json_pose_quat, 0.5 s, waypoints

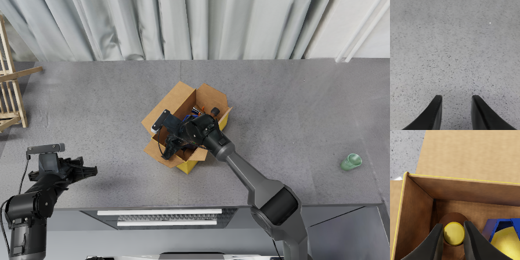R 380 69 91, 26 44 -86, 86 -50 0, 19. L 268 320 190, 70 5 -71, 8 -100 1, 25. Camera 6 -14 864, 47 0 -88, 0 -100 0
{"right": {"position": [0.380, 0.069, 0.091], "rotation": [0.132, -0.836, -0.481, -0.229], "gripper": 0.019}, "left": {"position": [0.268, 0.320, 0.190], "rotation": [0.011, -0.924, -0.039, -0.381], "gripper": 0.025}}

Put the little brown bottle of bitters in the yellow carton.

{"right": {"position": [0.381, 0.069, 0.084], "rotation": [0.128, -0.834, -0.488, -0.222], "gripper": 0.006}, "left": {"position": [0.277, 0.328, 0.180], "rotation": [0.024, -0.929, -0.043, -0.366], "gripper": 0.024}}
